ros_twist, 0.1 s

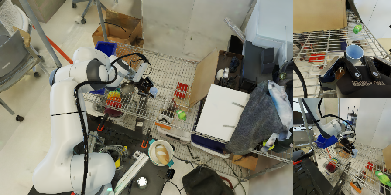R 615 -37 2, 0 -85 -52, -100 -1 1, 46. Camera -24 -260 1096, 47 20 -86, 40 -92 0

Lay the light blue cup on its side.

twist: {linear: {x: -0.001, y: -0.005, z: 0.000}, angular: {x: 0.01, y: 0.00, z: -0.04}}
gripper: {position: 0.007}
